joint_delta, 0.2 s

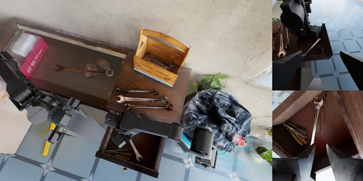R joints -8 115 79 -55 0 32, 7 -30 20, 0 -2 -100, 84 -55 1, 25. L joints -20 35 37 -45 -16 -14, -57 174 177, -7 -76 -65, -99 11 -1, 86. Camera -97 -82 881, 35 11 -93, 31 -95 0

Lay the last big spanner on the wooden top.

R545557464594496633501
